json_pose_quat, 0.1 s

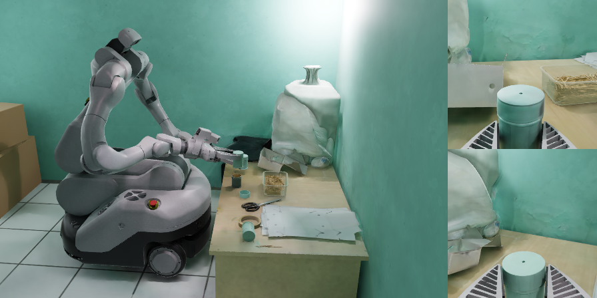R 459 23 202, 86 44 -27, 45 -89 -3, 46. L 469 300 53, 94 -23 -26, -23 -97 3, 44. Camera 584 -1770 887, -9 93 -34, 100 10 0
{"right": {"position": [0.459, 0.023, 0.202], "rotation": [0.150, -0.778, -0.175, -0.584], "gripper": 0.046}, "left": {"position": [0.469, 0.300, 0.053], "rotation": [0.082, 0.791, -0.085, 0.601], "gripper": 0.044}}

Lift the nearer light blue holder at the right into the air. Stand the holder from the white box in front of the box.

{"right": {"position": [0.466, 0.051, 0.215], "rotation": [0.132, -0.743, -0.247, -0.608], "gripper": 0.033}, "left": {"position": [0.469, 0.300, 0.039], "rotation": [0.077, 0.785, -0.090, 0.608], "gripper": 0.031}}
